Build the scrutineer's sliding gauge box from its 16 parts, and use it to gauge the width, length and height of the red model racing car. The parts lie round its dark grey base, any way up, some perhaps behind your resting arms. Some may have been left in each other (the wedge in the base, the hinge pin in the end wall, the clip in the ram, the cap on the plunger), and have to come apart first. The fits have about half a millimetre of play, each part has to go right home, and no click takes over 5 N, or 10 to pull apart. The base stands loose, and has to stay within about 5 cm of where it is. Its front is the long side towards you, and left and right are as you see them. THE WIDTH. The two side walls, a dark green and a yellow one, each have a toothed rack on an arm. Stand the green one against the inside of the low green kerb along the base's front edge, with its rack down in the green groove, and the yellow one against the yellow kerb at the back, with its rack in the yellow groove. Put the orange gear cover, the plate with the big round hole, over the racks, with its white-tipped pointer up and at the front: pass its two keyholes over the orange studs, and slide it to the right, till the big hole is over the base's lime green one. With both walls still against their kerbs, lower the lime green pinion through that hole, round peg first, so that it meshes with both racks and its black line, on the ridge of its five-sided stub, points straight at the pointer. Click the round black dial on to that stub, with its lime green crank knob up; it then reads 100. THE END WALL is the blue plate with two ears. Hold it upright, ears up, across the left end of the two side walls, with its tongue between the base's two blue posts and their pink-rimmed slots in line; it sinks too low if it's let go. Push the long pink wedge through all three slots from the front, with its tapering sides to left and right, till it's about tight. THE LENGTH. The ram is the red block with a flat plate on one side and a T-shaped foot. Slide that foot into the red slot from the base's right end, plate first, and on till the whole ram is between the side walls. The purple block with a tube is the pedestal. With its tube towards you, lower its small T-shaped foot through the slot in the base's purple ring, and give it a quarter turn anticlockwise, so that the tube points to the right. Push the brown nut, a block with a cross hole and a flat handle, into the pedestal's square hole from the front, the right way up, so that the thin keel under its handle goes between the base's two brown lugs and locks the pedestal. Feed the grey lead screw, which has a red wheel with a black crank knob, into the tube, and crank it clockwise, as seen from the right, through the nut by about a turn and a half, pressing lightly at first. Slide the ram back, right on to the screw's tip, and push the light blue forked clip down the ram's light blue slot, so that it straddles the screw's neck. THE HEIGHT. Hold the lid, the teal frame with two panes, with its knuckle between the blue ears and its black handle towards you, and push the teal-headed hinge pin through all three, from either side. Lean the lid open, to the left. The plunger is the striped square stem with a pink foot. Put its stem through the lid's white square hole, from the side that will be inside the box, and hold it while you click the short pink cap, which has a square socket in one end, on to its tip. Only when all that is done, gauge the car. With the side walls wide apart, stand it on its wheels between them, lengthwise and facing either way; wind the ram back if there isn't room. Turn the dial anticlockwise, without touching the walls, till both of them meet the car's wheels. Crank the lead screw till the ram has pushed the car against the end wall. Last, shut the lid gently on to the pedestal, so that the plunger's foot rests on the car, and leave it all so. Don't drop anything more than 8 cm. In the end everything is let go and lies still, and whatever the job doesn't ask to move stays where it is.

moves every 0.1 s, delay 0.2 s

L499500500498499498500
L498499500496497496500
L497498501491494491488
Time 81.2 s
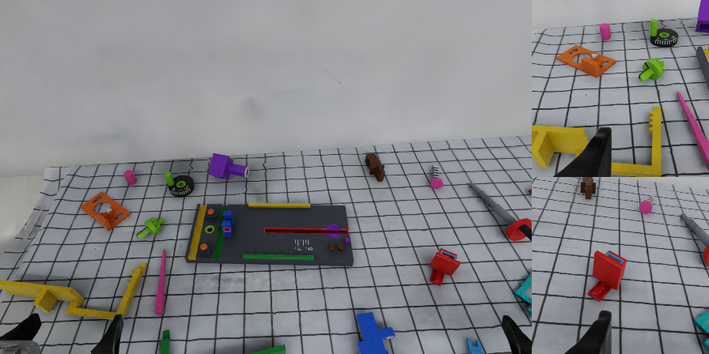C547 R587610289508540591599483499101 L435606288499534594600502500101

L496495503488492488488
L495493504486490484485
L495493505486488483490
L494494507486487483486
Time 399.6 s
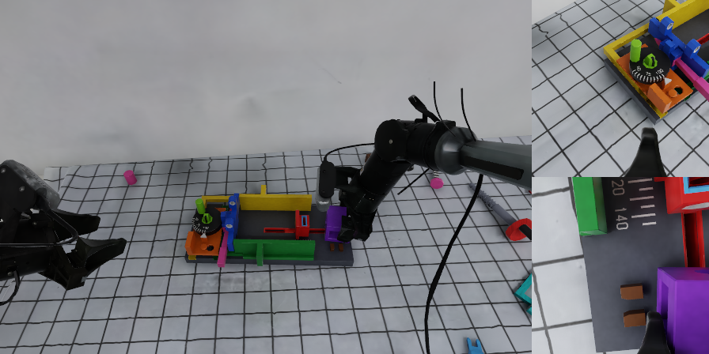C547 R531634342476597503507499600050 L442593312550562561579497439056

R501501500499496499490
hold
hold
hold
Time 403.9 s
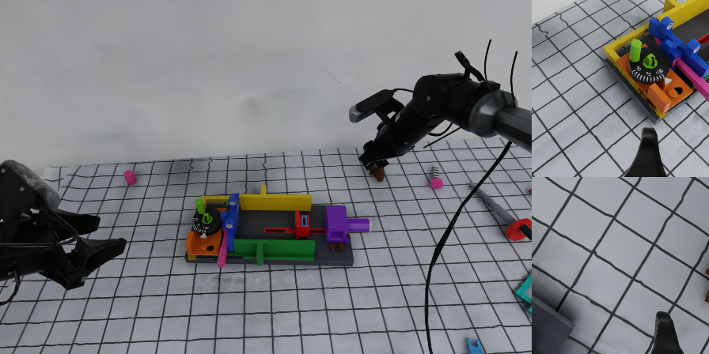C547 R553619375487591540587491548040 L442593312550562561579497439056

R517497528507523509500
R516498525506520509500
R511499519505515507500
R506504512503509504500
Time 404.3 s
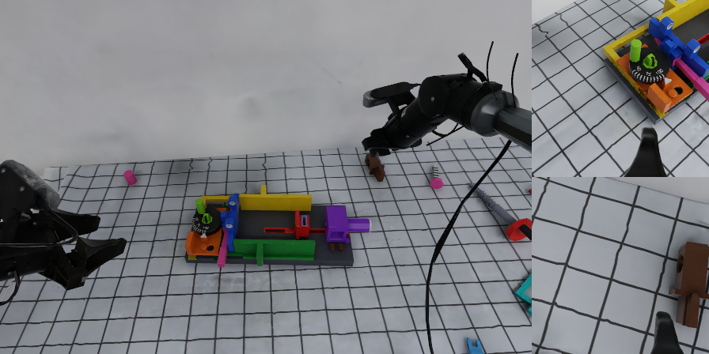C547 R559620383491587549597497522040 L442593312550562561579497439056

R502508508501504502500
R500509506
R500509505500502500500
R500507505
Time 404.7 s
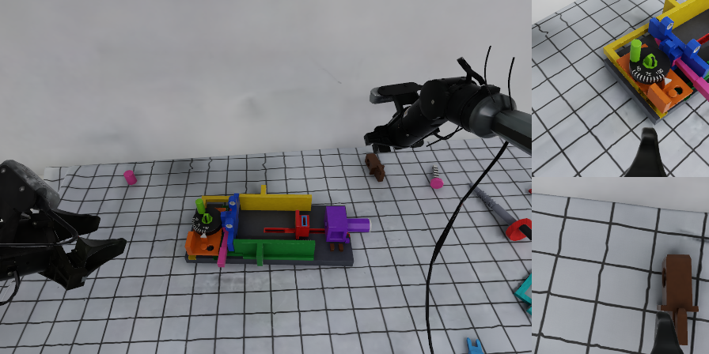C547 R561622385492587549598499518040 L442593312550562561579497439056

R500507505
R499507505500501501500
R499506505
R499503504
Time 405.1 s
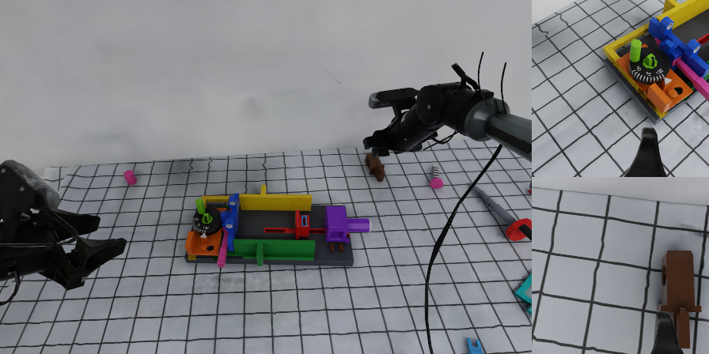C547 R561625385493587548599498517040 L442593312550562561579497439056

R499501502
R499499502
R499499502
R499499502
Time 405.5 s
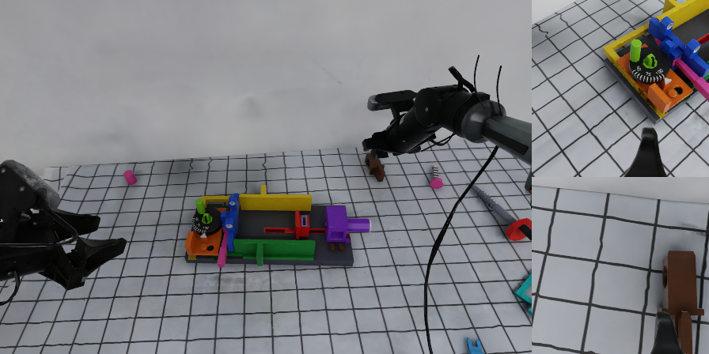C547 R561626386493587548599498517040 L442593312550562561579497439056

R499499502
R499499502
R499499502
R499499502
R499499502
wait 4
